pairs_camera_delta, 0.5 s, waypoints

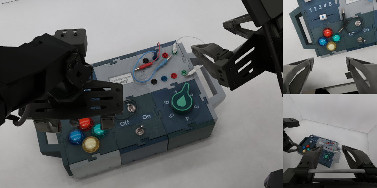R 121 -87 568, -54 -30 79, 77 -55 32, 70. L -104 55 610, 0 46 89, 100 -4 3, 69. Camera 750, 0 -47 -88

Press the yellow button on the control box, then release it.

R: position x=+0 y=+0 z=+0 | L: position x=+1 y=-3 z=-2 rotation rx=+0.0 ry=-0.4 rz=-0.2 grip=+1
